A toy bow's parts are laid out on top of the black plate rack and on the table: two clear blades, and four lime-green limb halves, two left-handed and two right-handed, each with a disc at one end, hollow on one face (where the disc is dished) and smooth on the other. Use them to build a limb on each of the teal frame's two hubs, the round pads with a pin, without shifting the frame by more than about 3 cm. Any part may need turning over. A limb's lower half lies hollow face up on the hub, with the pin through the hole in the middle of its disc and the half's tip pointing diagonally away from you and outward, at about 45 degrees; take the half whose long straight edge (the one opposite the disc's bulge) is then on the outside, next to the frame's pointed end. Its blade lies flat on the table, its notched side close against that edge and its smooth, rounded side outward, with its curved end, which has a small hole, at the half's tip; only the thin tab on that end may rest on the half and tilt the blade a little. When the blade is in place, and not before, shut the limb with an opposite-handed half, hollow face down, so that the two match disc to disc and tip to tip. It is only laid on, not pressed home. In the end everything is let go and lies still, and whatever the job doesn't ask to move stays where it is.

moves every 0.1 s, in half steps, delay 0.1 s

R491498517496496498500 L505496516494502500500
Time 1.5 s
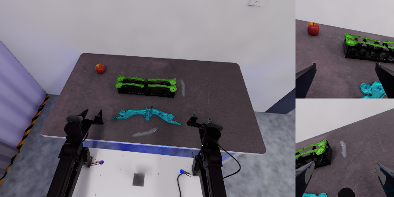C555 R571686353507524597592535485093 L422689361522519596596477483092

R482496533490492499500 L512492531490504503500
R477486550488490497500 L519482547486506503500
R478478556488488495500 L520476553486506505500
R478480556488486495500 L520478553484506505500
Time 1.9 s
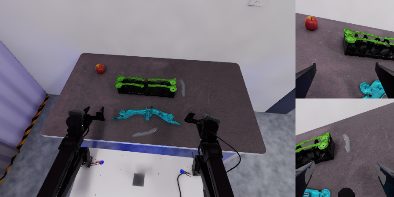C555 R568687359502533594594533487093 L425688367524528593596477483092

R474482554488486495500 L517480551484506505500
R473484550486484495500 L517484547482506505500
R475484546486484495500 L517486543482506505500
R479490542484484495500 L517492537480508505500
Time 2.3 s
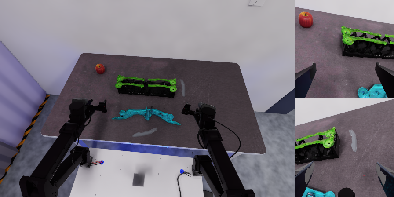C555 R563685369495543590595529492093 L428685377526539588596478482092

R478494538482484495500 L516494535478508505500
R480496533482484495500 L516496531478510505500
R482496529482484495500 L514496527478508505500
R487498517488488497500 L511500515486506503500
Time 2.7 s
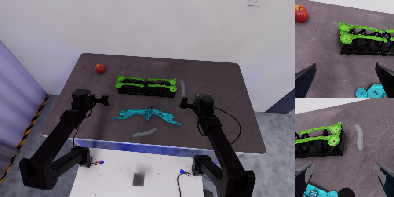C555 R560683376488553584597526498093 L430683384528551581596478481092

R489500515488488497500 L509500513486506503500
R491500517486488497500 L509500513484508503500
R493498515488490497500 L509498513486506503500
R493500511488490497500 L507502510486506503500
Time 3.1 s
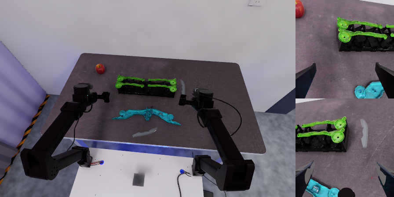C555 R557683379483560578597524503093 L432682387529558576596478480092

R493500511486490497500 L507502512484506503500
R495500510488490497500 L507500510486506503500
R495500510486488497500 L505502508484506503500
R495500510482486497500 L505502510480508503500
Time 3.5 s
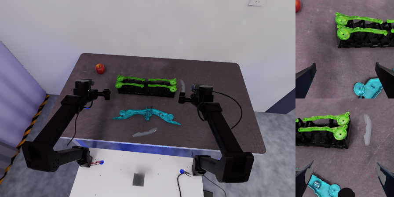C555 R556683381480566572597523507093 L433682389530565570595479479092

R494502506482486497500 L505502508480508503500
R496504502484488497500 L504504502482506503500
R498504500492492499500 L502504498490504503500
L502504500
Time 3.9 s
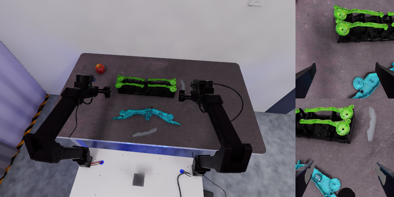C555 R556683382476573564597522511093 L433682390530573562595479478092

L502504500
hold
hold
hold
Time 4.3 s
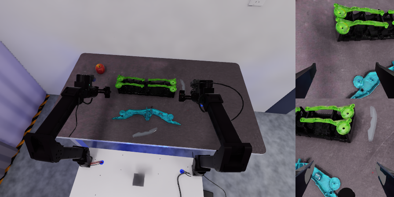C555 R555683382475574563597522512093 L433682390530573561595479478092

hold
hold
hold
hold
R504506524500496496460 L506506524498504502471
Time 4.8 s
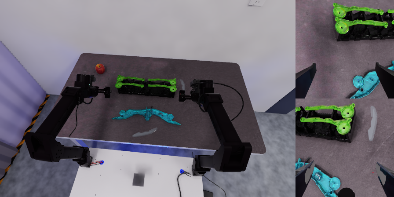C555 R555683382475574563597522513093 L434682390531573561595479478092

R507512546499490490460 L511514545496506504471
R512518565499484486460 L514522561496510506482
R513516571501482486460 L517520567499510508500
R509512551501486490460 L513512549500508506500
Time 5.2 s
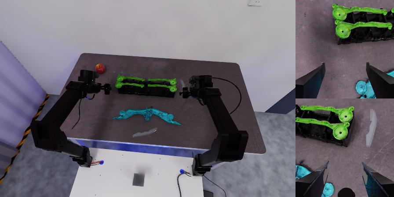C555 R557686391475576560597517518041 L435686399531576557595480475064

R507514550501484488473 L511512549501508508500
R510516561503482486489 L512516559499510510500
R507518546501486490500 L509516543499508508500
R507522546499486490500 L507518540497508508500
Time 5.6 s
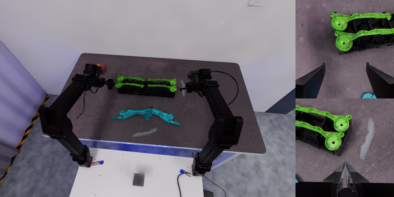C555 R559689402475578558596509528002 L438689409531578554594484469064

R508520558501482488500 L509516549497510510500
R512530565499478484500 L512524557497512512500
R512536559497478484500 L511528551495514512500
R510534555499476486500 L511524549495514512500
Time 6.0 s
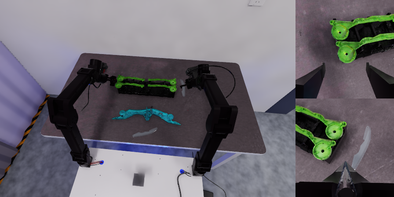C555 R561693413476579556592502538002 L440691419530581551592489463064

R508536554499476486500 L511524545495512512500
R507538550497476486500 L509524540495512512500
R507540544497476486500 L509524538493512513500
R507544538497476486500 L506524534493514513500
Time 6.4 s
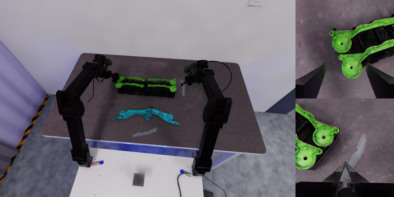C555 R563698424475581553586493551002 L443694428529583547589494455064

R506544534497476488500 L506526528493514513500
R504546530497476488500 L506526524493512513500
R502548526497476488500 L505526522493512513500
R499548520497476488500 L505526516493512513500
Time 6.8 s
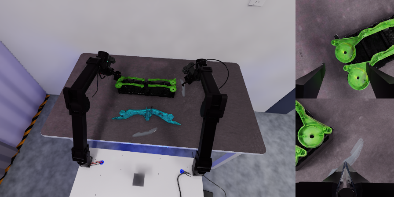C555 R565705431475584549576486563002 L444697435527586542586498448064

R499550516497476488500 L503526512493514513500
R499550510497476488500 L503524508493512511500
R498550504495476490500 L502522504493508509500
R498538500496484494500 L500518498494504506500
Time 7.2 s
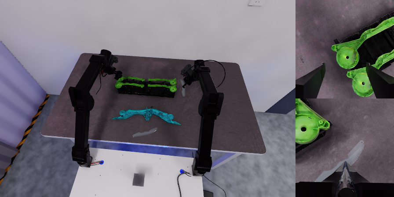C555 R565713435475586545565480574002 L445700438526589538581502442064

R496532496496486496500 L500516498496502504500
R496530494498486496500 L500512500
R493532492498486496500 L500512500
R493532492498490498500 L500514500
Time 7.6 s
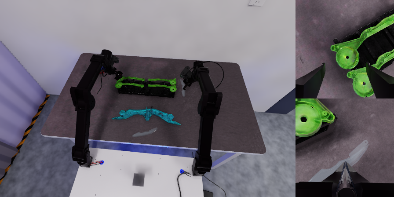C555 R566717435475587543557478579002 L446701438525590537580503440064

R494524496498494500500 L500512498
R492522497496494500500 L500512498
R492524495496494500500 L498512498
R489526493496494500500 L498512500
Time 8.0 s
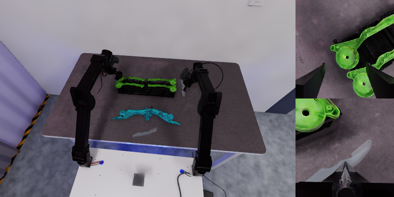C555 R565720435475587542553477581002 L446701438525590537580503440064

R490522495 L500508500
R490518497 L500506500
R492516497
R492514497
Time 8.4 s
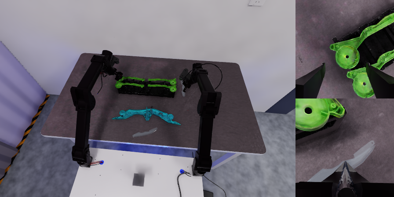C555 R565721434474587541552476582002 L446702438524590536580502440064

R494514494
R494514494
R496512496
R496506498
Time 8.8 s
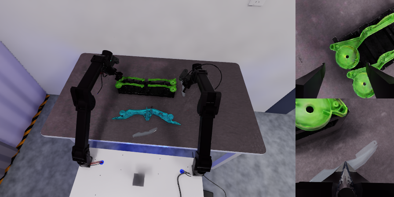C555 R564723434474588540552477583002 L446702438524590536580502440064

hold
hold
hold
hold
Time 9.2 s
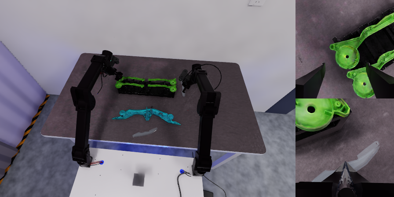C555 R564723434473588540551478583002 L446702438524590536580502440064

R488522503 L507518508
R476546506 L513538513
R482548505 L517548517
R492536503 L517544515502500498500
R504516504 L511528513
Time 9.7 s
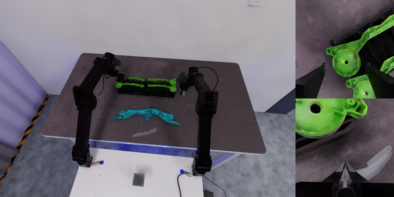C555 R560730434472588539551479583002 L448709440524590536580502440064

R512510505 L509514511
R520508503 L505504508
R526506500 L502502502
R530502500
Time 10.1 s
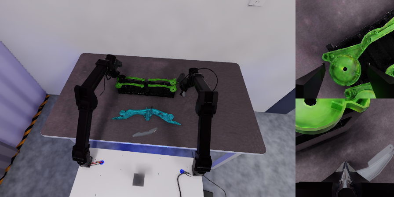C555 R562732434473588540552479583002 L449712441525590537580503440064

R528500500
R530500498
R532500496
R532500496
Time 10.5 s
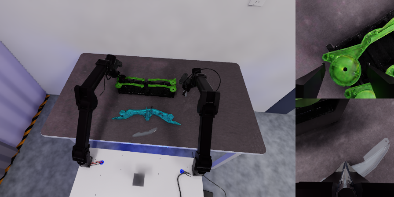C555 R567732434473588540552478582002 L449712441525590537580503440064

R528500498
R518502499 L502500500500502500469
R512502497 L502500500500502500469
R506486498 L502500500500500500481
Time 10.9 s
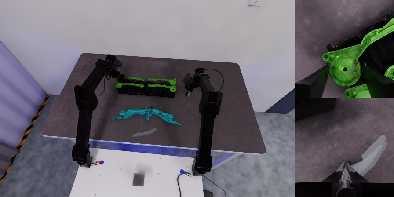C555 R571732434473588540552478582002 L449712441525590537580503440049

R504470498 L500500500500500500488
R504444496500498498539 L500500500500500500488
R505430492500498498539 L500500500500500500488
R507424491502498500526
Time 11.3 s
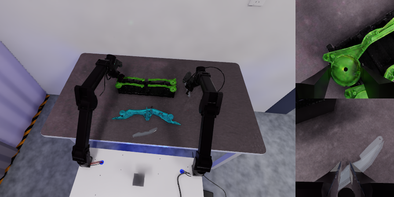C555 R571727434473588539552479583023 L449712441525590537580503440045

R508440493502500500507
R506470494 L500490500
R502488494 L500480500
R502492496 L500474498
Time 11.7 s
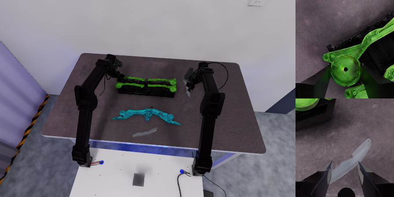C555 R572719433473588540552478583039 L449711441525590537580503440045

R502492498 L500476498
R502490498 L500482496
R502490498 L500484496
R502492500 L500484498
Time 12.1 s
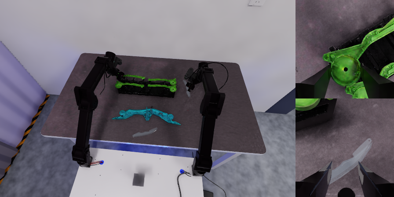C555 R572718433473588540552478583039 L449707442525589537580503440045

L500486498
L498486498
L498490498
L500496498
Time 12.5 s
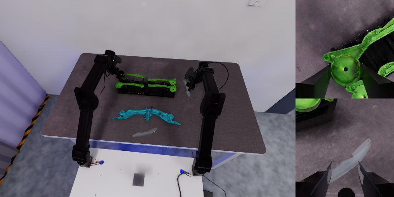C555 R572718433473588540552478583039 L449704442525589537580503440045

hold
hold
hold
hold
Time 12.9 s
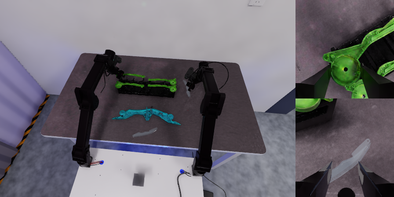C555 R572717433473588540552478583039 L449703441525590537580503440045

R487478491496504498524 L495490482498492502490
R475452482492510499524 L492480464496484504490
R477456486494510500514 L494476474500486504490
R469456482494514500500 L494470470502484504490
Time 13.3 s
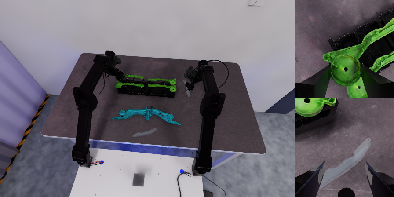C555 R570713431475589539554479582062 L448702437522591536583502444045

R464462474490518501500 L491474455498476506490
R460460467486522501500 L490478467491450493490
R456462469488524501500 L493482492490428477490
R456470469488524501500 L496498500483406463490
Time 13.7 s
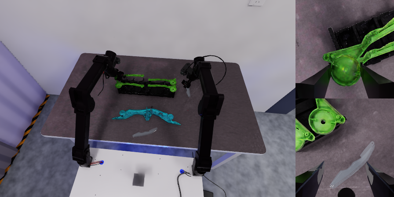C555 R563705427479591536561484577062 L448698431516592537592499461045

R460476471488524501500 L494500500481394457490
R464484470486526499500 L492500501483396459490
R464486470486526499500 L494500502483404461490
R466488474488524499500 L490484475491428479490
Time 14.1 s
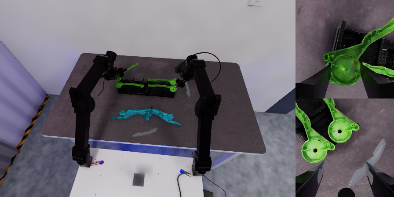C555 R555701422484594531571489569062 L448699430516592536595476521045

R470488478490522501500 L486472447494448496490
R483494485492518501500 L487470451498468506490
R483496487492516501500 L492474446499472508490
R483500487492518499500 L488484435495470510490
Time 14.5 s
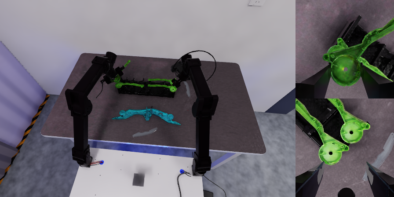C555 R550699418487595527579493561062 L447695421510593536583472549045

R481506487492516499500 L484482441495470510490
R483510487490516499500 L484482439497468510490
R483510489490518499500 L487488431495466512490
R489510491492516499500 L486490443497472510490
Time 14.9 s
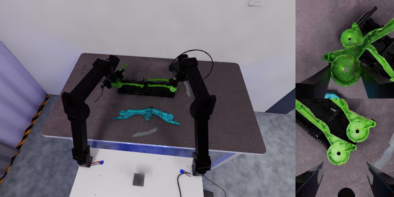C555 R546699416489596524584496554062 L446692409500594533574478563045

R489512493490518499500 L490494441497470510490
R492514495490520499500 L491502430495466512490
R493516492490516499500 L486502447497472512490
R496516494492512499500 L493508448497470512490
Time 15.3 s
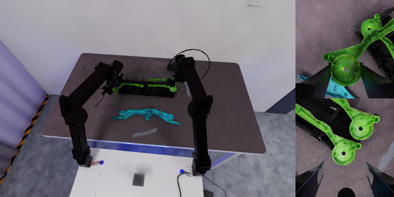C555 R544700415492598520589498546062 L447692397490595529563484576045

R498514498494510498500 L496516440497464514490
R500514500496508498500 L494528434493458517490
R498512500498504498500 L500536440493458515490
R500508500 L499544454495456516490
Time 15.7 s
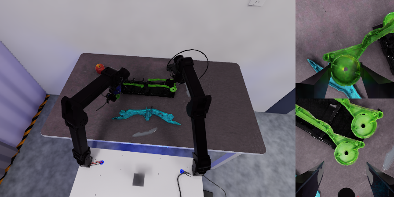C555 R544702414492598517591500542062 L449696387480595522548490587045

R500506502 L497548462495456516490
L496548472495456516490
L497546478495458516490
L495544484493458518490
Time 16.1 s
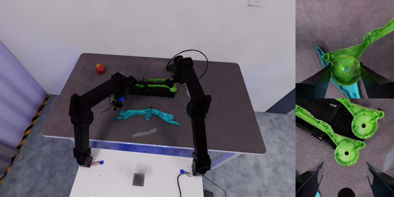C555 R543703415492598517591500541062 L452706380469595511524497597045

L495540488495458518490
L495536490493460517490
L495532492493462515490
L495528492495472512490
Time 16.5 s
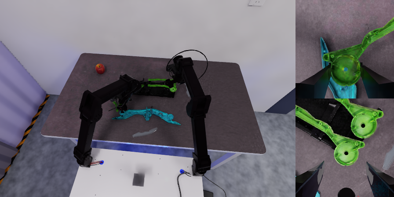C555 R544703415493598517591499541062 L454714379461592498499502600045

L493526492497482510490
L491514493497492508490
L494512496498498506490
L494512498
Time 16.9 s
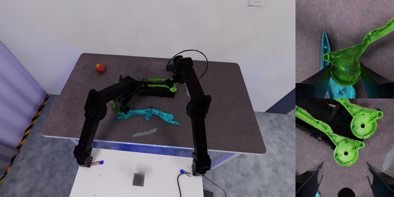C555 R544703415493598517591499541062 L454720378459591492489503599045

L494510498
L492510495498500506490
L490510495498500506490
L490510495496500506490
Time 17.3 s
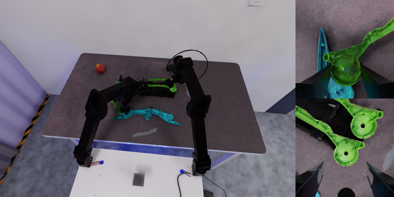C555 R544703415493598517591499541062 L455722379459591493488503599045

L490510495496500506490
L490510495498500506490
L490506497
L490504495498502506490
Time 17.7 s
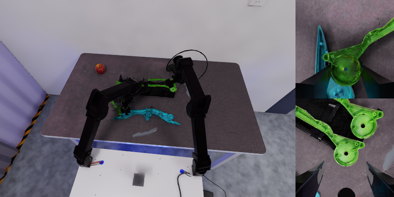C555 R544703415493598517591499541062 L455725379459591492488503599045

L490500495498502506490
L487498493496502506490
L487496493496500506490
L487496493496500506490
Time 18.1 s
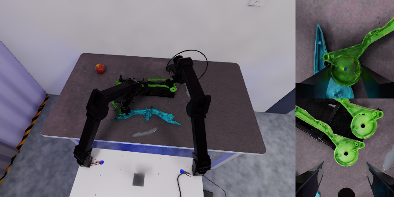C555 R544703415493598517591499541062 L455725379460591493488503599045

L487496493498502506490
L490496495
L492496499
L496494500
